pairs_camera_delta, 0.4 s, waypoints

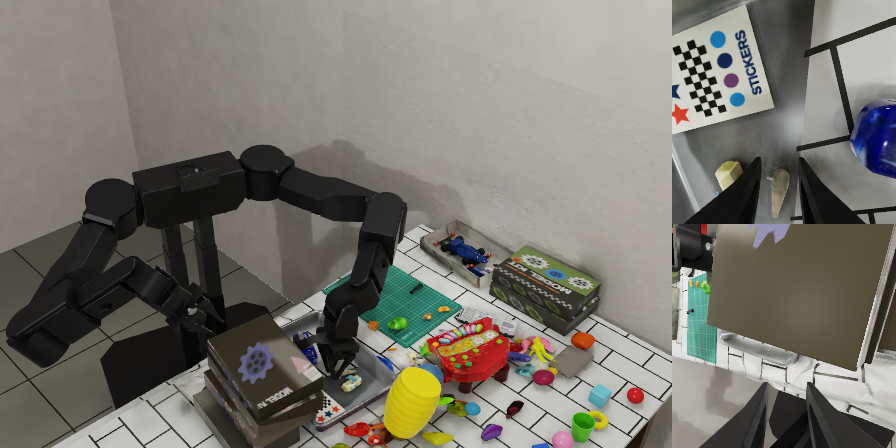R -265 222 1569, 67 56 49, -56 81 -17, 29. L -7 337 1636, -12 93 35, -41 -37 83, 28. Base. Camera 1225, 0 -83 -56

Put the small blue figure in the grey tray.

R: position x=+0 y=+0 z=+0 grip=+1 | L: position x=-2 y=-50 z=-20 rotation rx=+1.6 ry=-0.8 rz=+5.5 grip=+5 | base forward=+0 left=+0 turn_left=-0.1
